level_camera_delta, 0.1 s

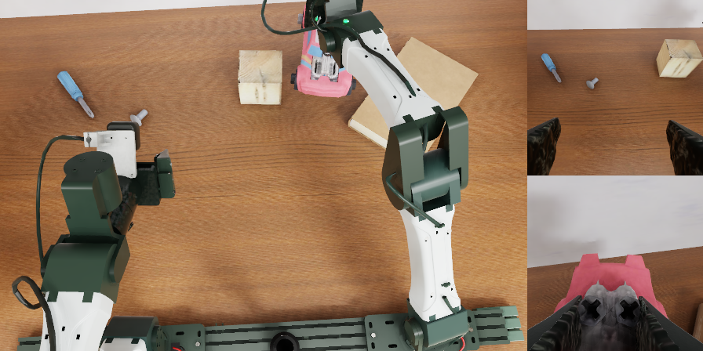R 128 717 625, 10 58 81, 99 -1 -12, 47. L -215 664 270, 0 58 82, 100 0 0, 93. Camera 886, -1 94 33, 100 1 0

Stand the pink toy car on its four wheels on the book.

R541476491504510501483 L500500500500500500501
